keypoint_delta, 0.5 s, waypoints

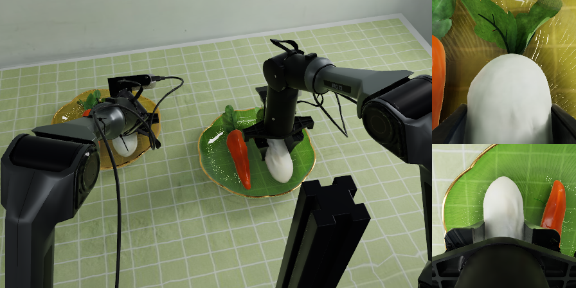R 123 724 602, 1 100 -1, -97 1 -24, 48. L -207 721 675, -22 78 58, 97 10 24, 47. Camera 757, 0 76 65, 100 0 0

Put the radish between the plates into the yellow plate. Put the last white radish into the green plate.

R499497499517501504483501496 L500497498519502504484498495
